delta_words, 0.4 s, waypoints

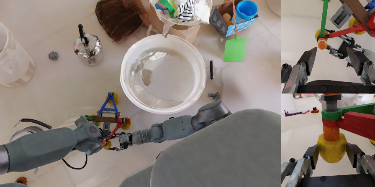R -187 1145 78, -95 27 -17, -18 0 98, 50. L -176 994 94, 4 100 7, 79 -7 61, 59. Camera 1198, 0 95 31, 100 0 0

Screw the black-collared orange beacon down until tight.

R close 41 L left 14 down 1 near 17 tipnear 4 ccw 3 tipleft 2 open 2
